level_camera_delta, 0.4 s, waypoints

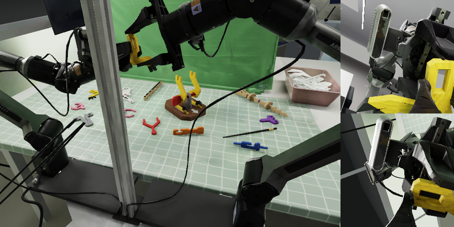R -65 125 455, -84 45 30, 34 87 -36, 64. L -84 132 465, 83 -46 -30, -51 -42 -75, 26. Camera 531, 0 54 84, 100 0 0

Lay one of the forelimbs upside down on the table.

R500499500500500500459 L500501500500500500474
